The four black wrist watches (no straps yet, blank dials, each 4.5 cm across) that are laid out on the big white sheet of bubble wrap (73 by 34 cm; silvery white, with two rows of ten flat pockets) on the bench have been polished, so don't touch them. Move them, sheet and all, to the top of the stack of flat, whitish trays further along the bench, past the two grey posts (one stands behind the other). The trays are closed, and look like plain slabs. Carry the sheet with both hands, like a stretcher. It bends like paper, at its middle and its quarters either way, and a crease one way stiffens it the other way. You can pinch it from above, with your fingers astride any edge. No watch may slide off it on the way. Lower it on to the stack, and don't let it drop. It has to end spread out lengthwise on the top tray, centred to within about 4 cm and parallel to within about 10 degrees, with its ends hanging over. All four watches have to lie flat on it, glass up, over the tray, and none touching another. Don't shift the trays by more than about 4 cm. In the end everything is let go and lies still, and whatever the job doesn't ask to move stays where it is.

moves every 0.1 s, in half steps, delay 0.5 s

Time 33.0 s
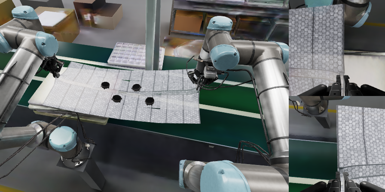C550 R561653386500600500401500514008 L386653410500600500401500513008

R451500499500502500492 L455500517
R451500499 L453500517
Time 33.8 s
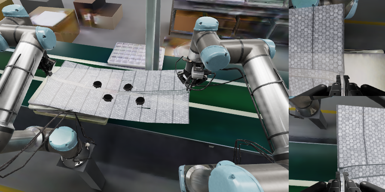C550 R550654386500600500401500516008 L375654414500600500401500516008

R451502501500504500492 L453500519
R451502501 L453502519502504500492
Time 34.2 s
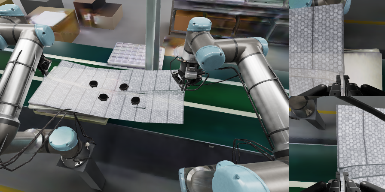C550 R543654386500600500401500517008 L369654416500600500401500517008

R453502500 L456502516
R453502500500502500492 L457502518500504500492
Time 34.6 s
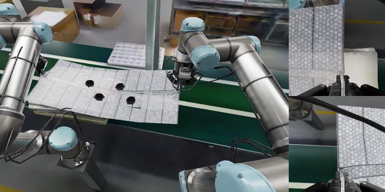C550 R538654386500600500402500518008 L364654418500600500402500518008

R451504503500504500492 L453502519
R449504503 L453502519
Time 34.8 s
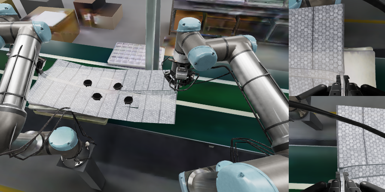C550 R535654386500600500402500519008 L362655419500600500402500518008

R449504503 L453502519500502500492
R449504503 L453502519
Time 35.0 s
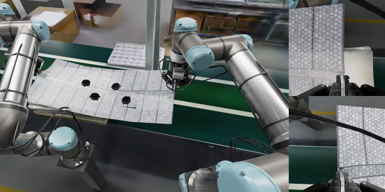C550 R532655386500600500402500519008 L359655420500600500402500519008

R453504502 L455502518500504500492
R453504502500502500492 L455504520
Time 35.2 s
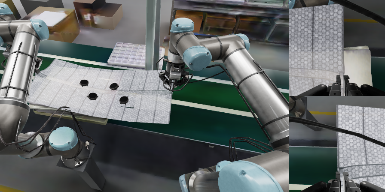C550 R529655387500600500402500519008 L357655421500600500402500520008

R453504502 L455504520
R452504505 L455504520
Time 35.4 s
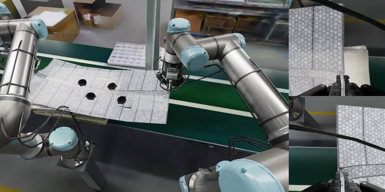C550 R526655387500600500402500520008 L354655422500600500402500520008

R452506505500504500492 L455504520
R452506505 L453504521502502500492
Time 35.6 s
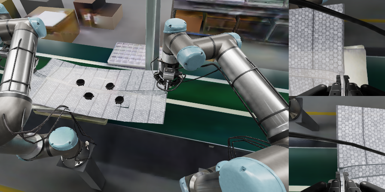C550 R523656387500600500402500521008 L350656423500600499402500520008

R450506505 L453506521
R450506505 L453506521
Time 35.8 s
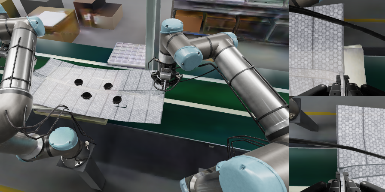C550 R520656387500600500402500521008 L348656424500600499402500521008

R454506504 L457506520500504500492
R454506506 L457506520
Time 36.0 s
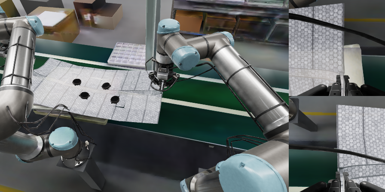C550 R517656387500600500402500521008 L345656425500600499402500521008

R455506508 L458506522
R455508510500502500492 L456506522
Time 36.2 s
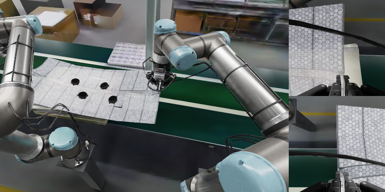C550 R515657388500600500402500522008 L343657426500600500402500522008

R453508511 L456508522
R453508511 L454508523
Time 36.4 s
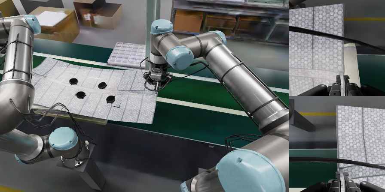C550 R512657388500600500403500522008 L340657427500600500402500522008

R453508511 L454508523
R453510511500502500492 L454508523502502500492
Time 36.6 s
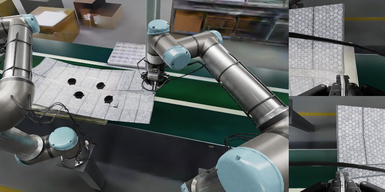C550 R509658389500600500403500522008 L337658428500600499403500523008

R455508510 L458508522
R456510512 L458508524
